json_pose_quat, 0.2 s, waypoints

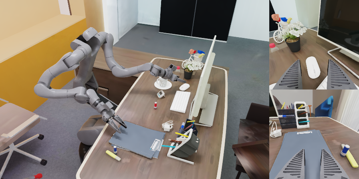R 404 -362 85, 84 -24 -49, -27 -96 1, 54. L 670 377 116, 56 65 -52, 76 -65 1, 88. Camera 901 -1460 1240, -29 77 -56, 94 35 0
{"right": {"position": [0.404, -0.362, 0.085], "rotation": [0.075, 0.854, -0.115, 0.502], "gripper": 0.054}, "left": {"position": [0.670, 0.377, 0.116], "rotation": [0.203, -0.791, -0.365, -0.448], "gripper": 0.088}}

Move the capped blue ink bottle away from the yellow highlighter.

{"right": {"position": [0.398, -0.388, 0.084], "rotation": [0.090, 0.848, -0.141, 0.503], "gripper": 0.055}, "left": {"position": [0.669, 0.376, 0.118], "rotation": [0.203, -0.792, -0.357, -0.451], "gripper": 0.089}}
